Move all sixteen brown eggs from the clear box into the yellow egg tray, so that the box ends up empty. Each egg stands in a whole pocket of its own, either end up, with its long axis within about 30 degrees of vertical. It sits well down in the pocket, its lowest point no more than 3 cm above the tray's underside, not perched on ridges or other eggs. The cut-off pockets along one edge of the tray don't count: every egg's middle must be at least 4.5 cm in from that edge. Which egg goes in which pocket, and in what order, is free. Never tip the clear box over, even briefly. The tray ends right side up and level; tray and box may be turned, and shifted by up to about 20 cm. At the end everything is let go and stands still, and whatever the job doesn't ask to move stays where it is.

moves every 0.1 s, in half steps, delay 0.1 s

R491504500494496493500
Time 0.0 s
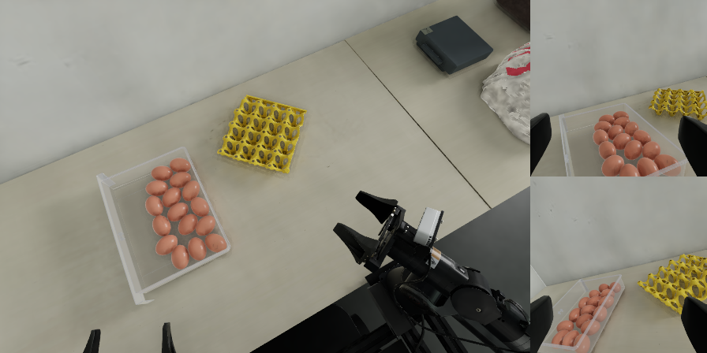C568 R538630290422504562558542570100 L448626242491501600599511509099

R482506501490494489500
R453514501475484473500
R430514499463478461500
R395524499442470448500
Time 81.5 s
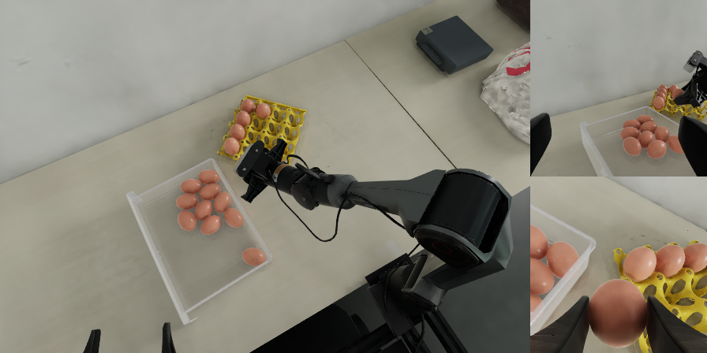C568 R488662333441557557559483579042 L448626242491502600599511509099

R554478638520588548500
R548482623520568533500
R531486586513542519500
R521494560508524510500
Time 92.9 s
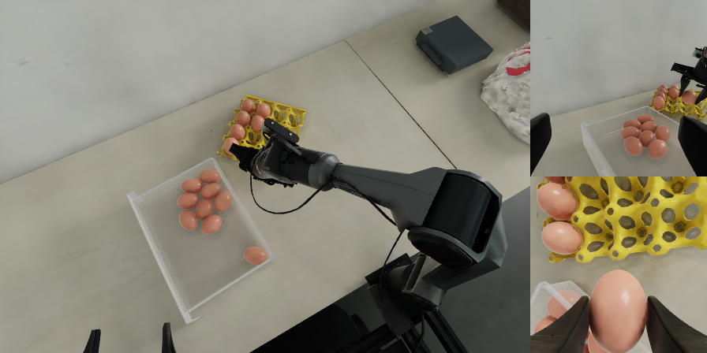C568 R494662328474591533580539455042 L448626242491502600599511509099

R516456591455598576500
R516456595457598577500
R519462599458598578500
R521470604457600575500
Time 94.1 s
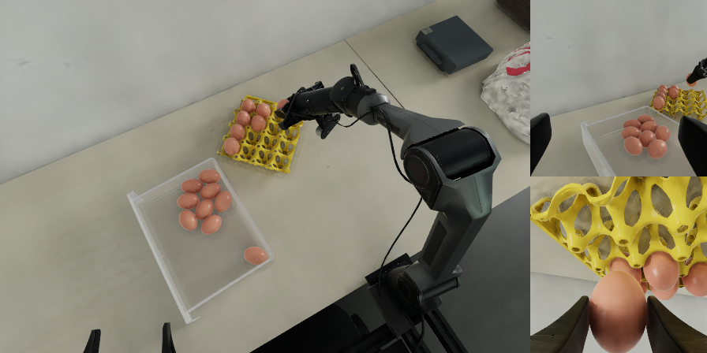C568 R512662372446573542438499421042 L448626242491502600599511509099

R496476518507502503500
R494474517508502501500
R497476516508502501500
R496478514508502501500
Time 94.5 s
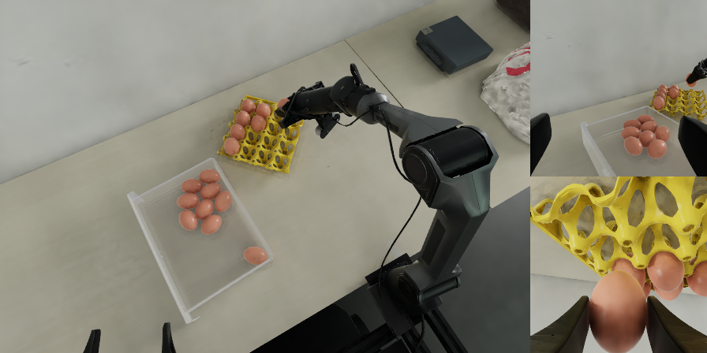C568 R512662373445572542437498422042 L448626242491502600599511509099

R497482512508500501500
R499486508506500501500
R498488505
R499492502
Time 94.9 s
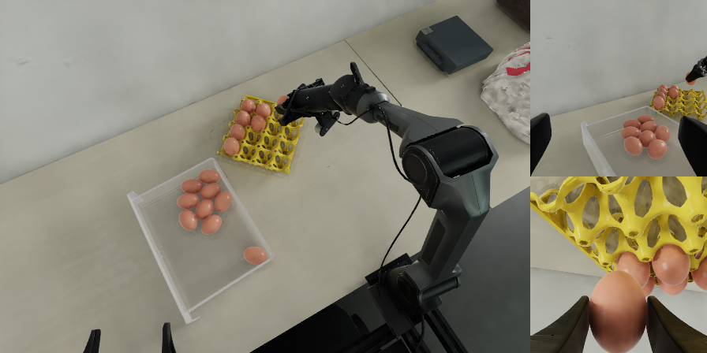C568 R512661375445571544437500423042 L448626242491502600599511509099

R497492501
R498494499
R498496499
hold
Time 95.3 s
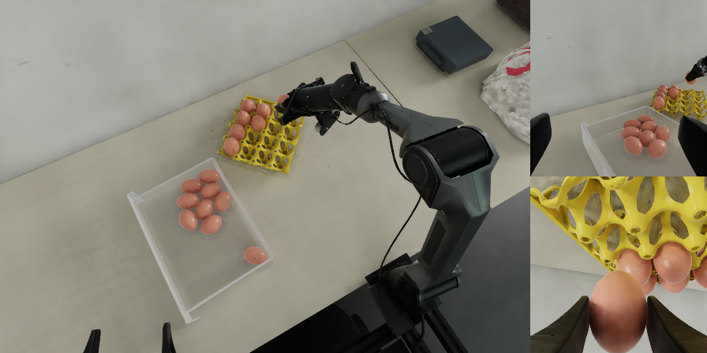C568 R512660375445571545437500423042 L448626242491502600599511509099

hold
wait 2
R495508502501496503500
R492516507503494503500
R486528511507482510500
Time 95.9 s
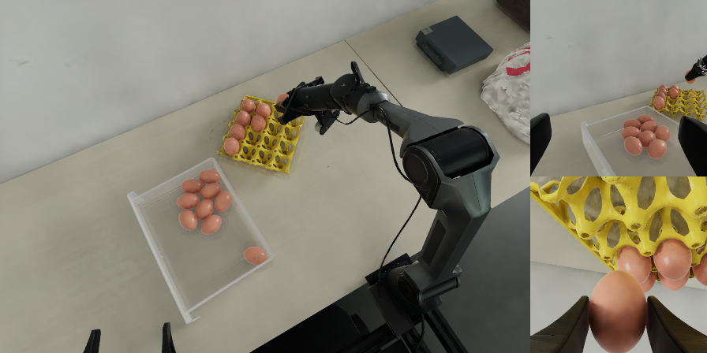C568 R511659375444569545438501422042 L448626242491502600599511509099

R485542513509474515500
R489558510509474515500
R489566506507476514500
R493558501503484508500
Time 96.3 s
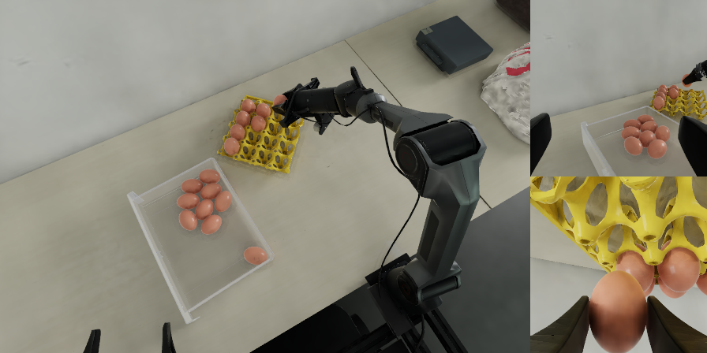C568 R509665378435563543446502416042 L448626242491502600599511509099

R495550496500490504500
R498530495497496503500
R499518493
R500514491495498502500
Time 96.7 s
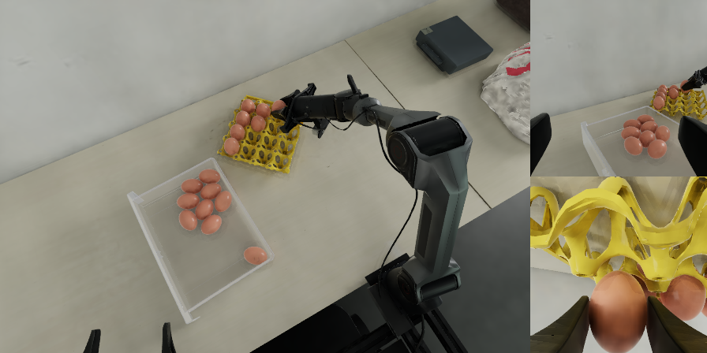C568 R508671379432561542450503414042 L448626242491502600599511509099

R501514492495498502500
R500514491495498502500
R501512492
R502508495
R502506496
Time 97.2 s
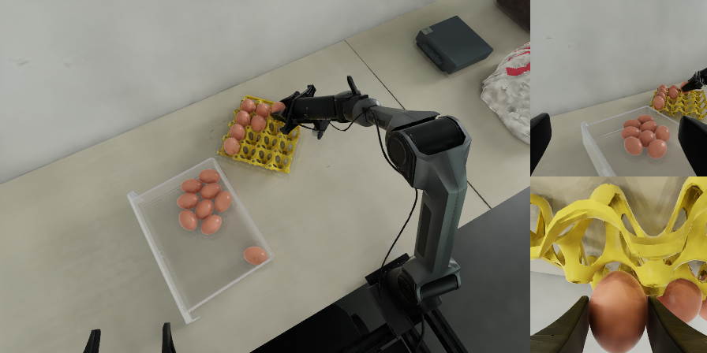C568 R508672378431561540451501413042 L448626242491502600599511509099

hold
hold
hold
hold
R500500500500500500514
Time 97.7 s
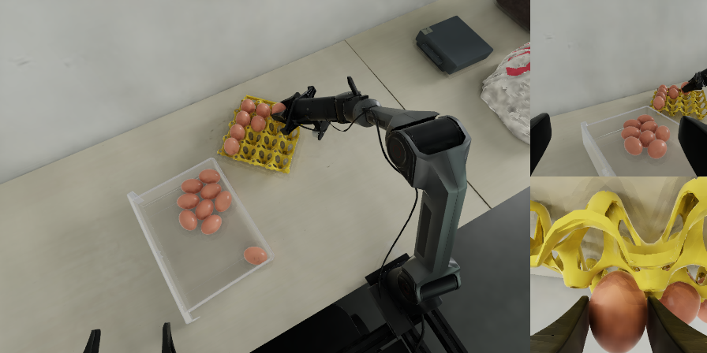C568 R508673377431561540451501413042 L448626242491502600599511509099

R500500500500500500506
hold
hold
hold
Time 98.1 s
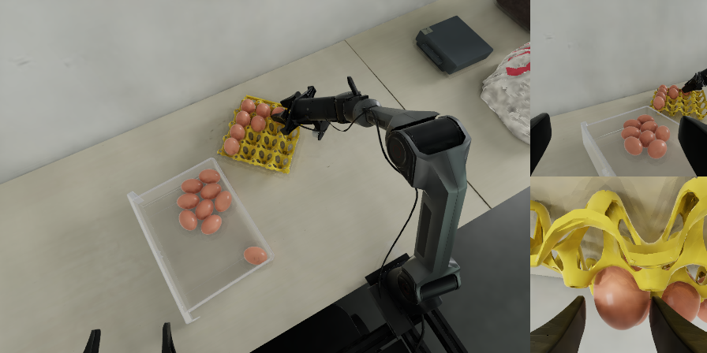C568 R508673377431561540451501413049 L448626242491502600599511509099

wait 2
R499484502
R500470500
R488448477500496500500
R476426456503492499500
R451438410507476494500
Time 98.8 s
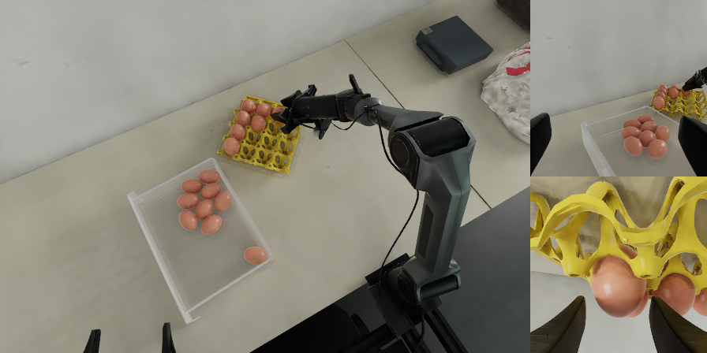C568 R508669376431561539451500413049 L448626242491502600599511509099

R429462371509462489500
R418486347514440480500
R418494340517424472500
R423496340520412470500
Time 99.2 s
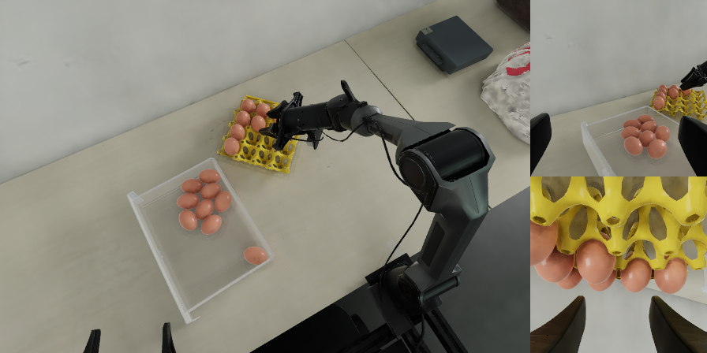C568 R498662356428564526471506404049 L448626242491502600599511509099

R426498339521410468500
R427500340520410470500
R425498345520410470500
R428496349519418473500
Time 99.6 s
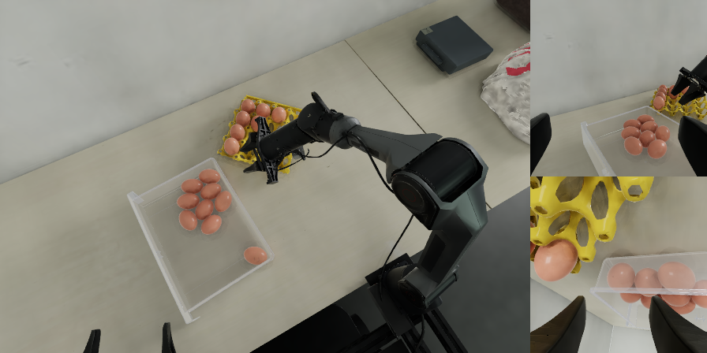C568 R485663329434575495525516405049 L448626242491502600599511509099

R429500352518428475500
R437508366513450482500
R443510382508468486500
R459508420506484492500
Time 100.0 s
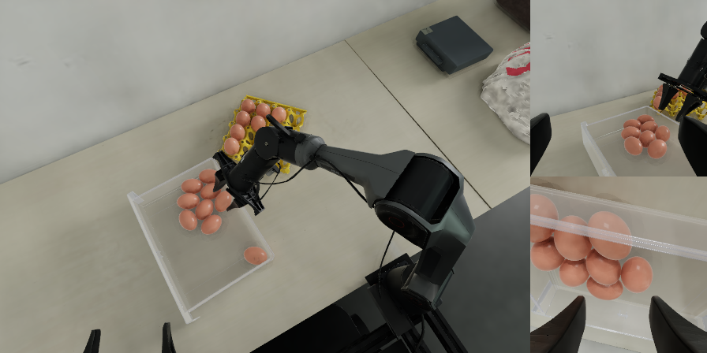C568 R473663303449583478562518424049 L448626242491502600599511509099

R470504449506494496500
R482500481
R487498499
R491498505
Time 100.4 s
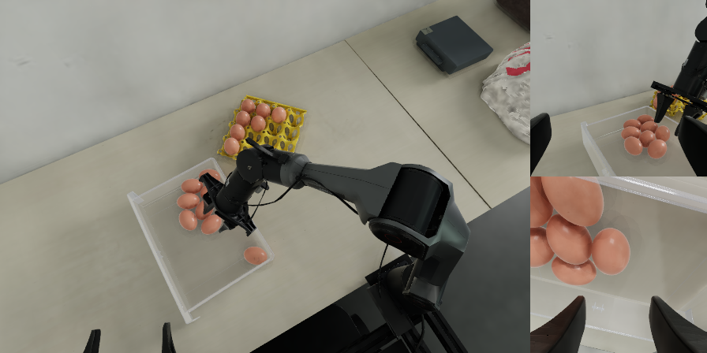C568 R470664293453585475567516428049 L448626242491502600599511509099

R492498507
R492498507
R492498507
R493498506
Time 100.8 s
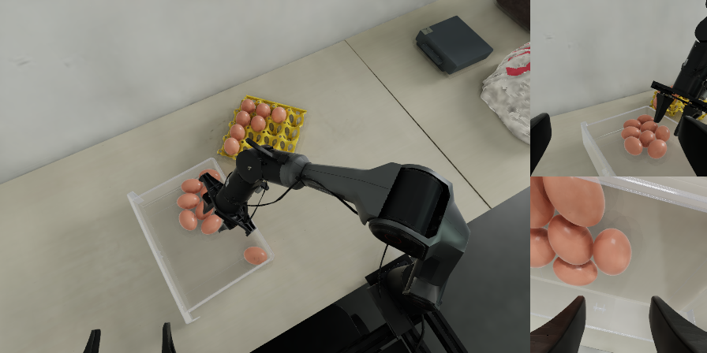C568 R469664294453585476567516427049 L448626242491502600599511509099

R494498504
R496498500
R498498499
hold
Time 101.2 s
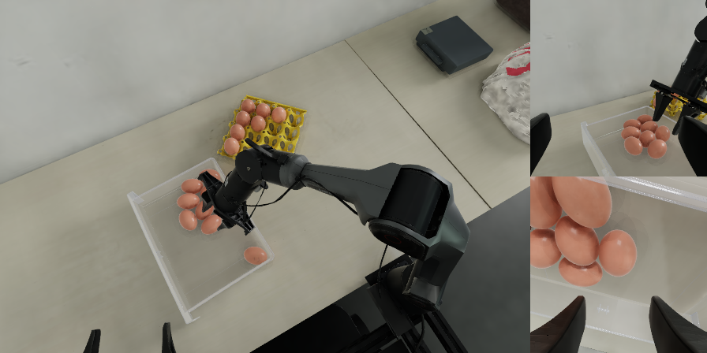C568 R469664295452585477566518427049 L448626242491502600599511509099

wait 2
R495514498
R489528495502500496500
R480556491506498492500
R476576489509496489500
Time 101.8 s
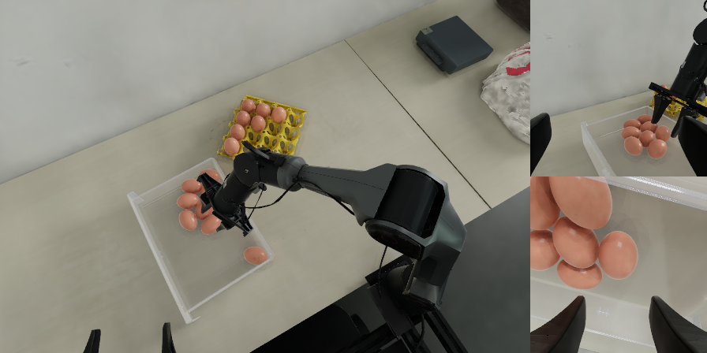C568 R467667294453585478566518427049 L448626242491502600599511509099

R484578493508496493500
R492570499504498495500
R497550501
R503536499
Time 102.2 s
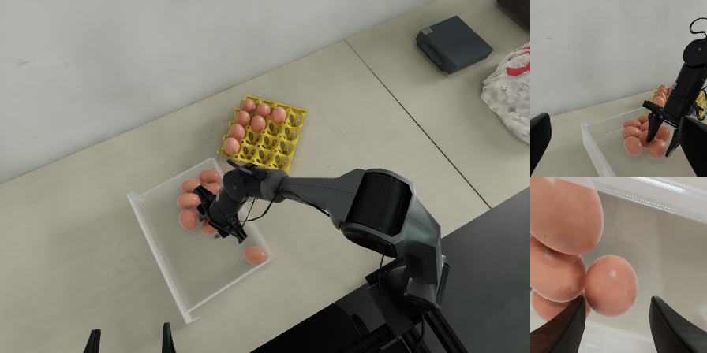C568 R465679293457588481569518430049 L448626242491502600599511509099

R505524498
R505514498
R505508498
R503506497
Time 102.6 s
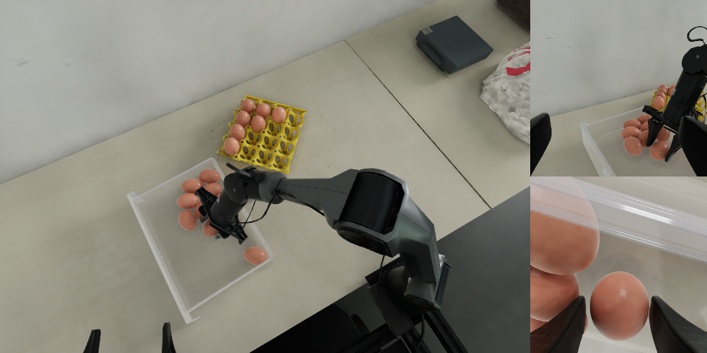C568 R465682293457588481569518430049 L448626242491502600599511509099

R505506498
R505506498
R503506497
R503504497
hold
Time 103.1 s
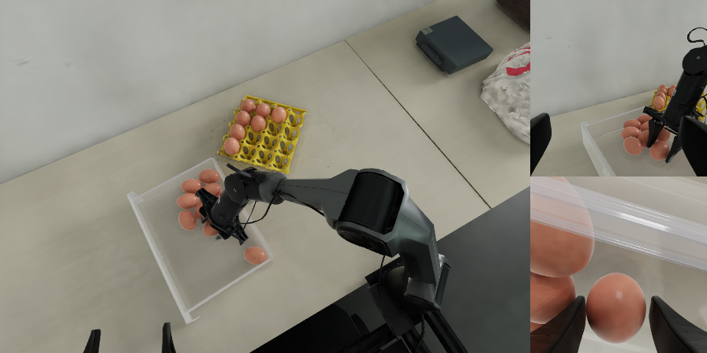C568 R465682292457588480569518430049 L448626242491502600599511509099

hold
hold
hold
R499498502500500500488
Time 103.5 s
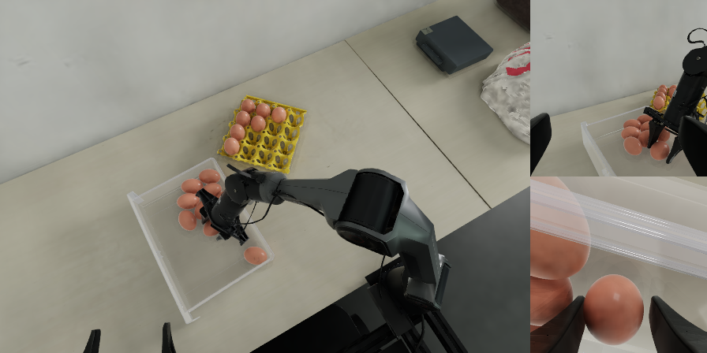C568 R465682292458588480569517430049 L448626242491502600599511509099

R499500502500500500488
R499500502500500500494
R499498502500500500495
R499498502500500500495
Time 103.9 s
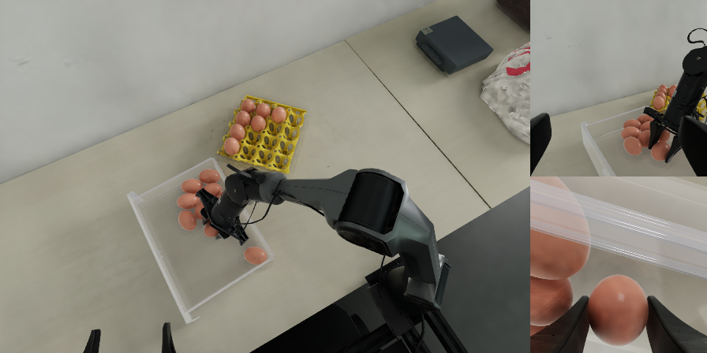C568 R465682292458588480569517430042 L448626242491502600599511509099

R500486500501500503505
R499472502502500505500
R506440516510500516500
R511410529520502524500
R524406568550496536500
R537414598580490542500
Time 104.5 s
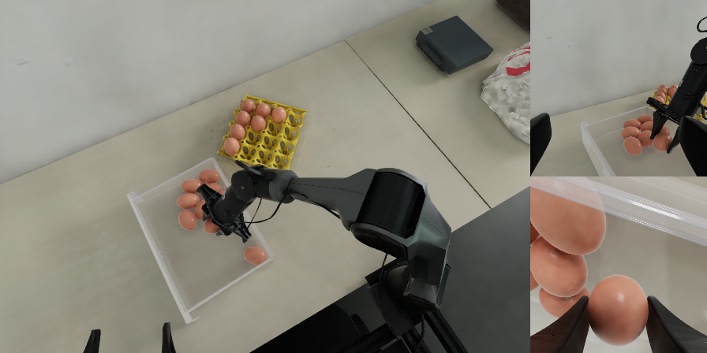C568 R467674295451586486568528432042 L448626242491502600599511509099

R544434612606484528500
R545446615622482511500
R527454591606484499500
R524462568589484487500
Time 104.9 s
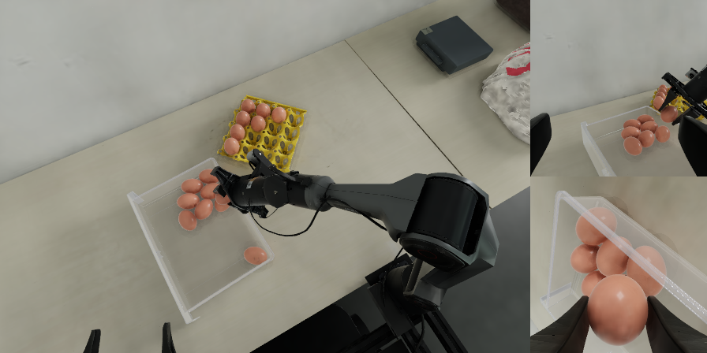C568 R474666312439575525566566463042 L448626242491502600599511509099

R529464568593486474500
R539466579603492452500
R547466591612496436500
R551470596601506418500
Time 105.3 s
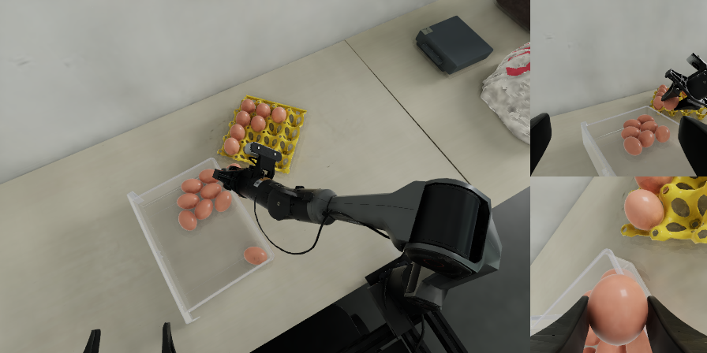C568 R479662323446563557578562506042 L448626242491502600599511509099

R552474598589516409500
R552476598565526420500
R553480596545532435500
R540490571524526461500
